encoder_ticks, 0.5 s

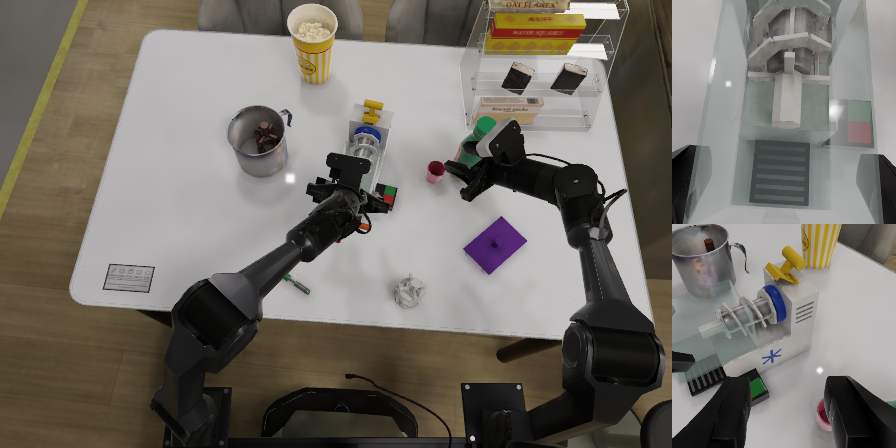R joints -5 102 -83 61 47 -81, 461 -176 241, 55 65 -53, 76 -65 0, 38. L joints -41 118 -91 33 37 -52, 437 23 127, 62 -12 -77, -20 -98 0, 78. Camera 13 40 978, 38 1 -92, 6 -100 1
1989,3204,1103,2742,2588,1123,38,1582,3394,1017,2418,2472,1452,78

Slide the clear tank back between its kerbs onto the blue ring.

1989,3204,1103,2742,2588,1123,38,1609,3453,893,2354,2506,1540,66
